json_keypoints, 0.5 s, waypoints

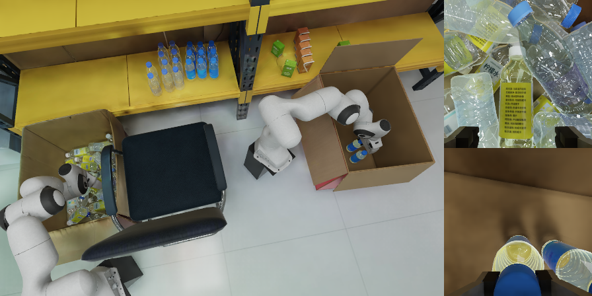R -326 -1125 164, 1 -5 -100, -94 34 -3, 30. L 552 376 180, -1 -1 -100, -90 -44 2, 64. Camera -223 -28 1734, 26 -22 -94, -63 -77 0
{"right": {"points": [-327.2, -1118.9, 284.1, -301.9, -1133.6, 165.0, -349.1, -1116.6, 163.5]}, "left": {"points": [553.8, 376.9, 299.8, 514.2, 357.3, 180.5, 590.0, 394.5, 179.2]}}

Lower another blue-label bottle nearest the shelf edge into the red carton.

{"right": {"points": [-323.6, -1122.0, 276.3, -315.5, -1130.3, 156.5, -334.4, -1123.9, 156.4]}, "left": {"points": [555.6, 375.9, 293.4, 516.4, 356.9, 173.4, 594.8, 394.4, 173.4]}}
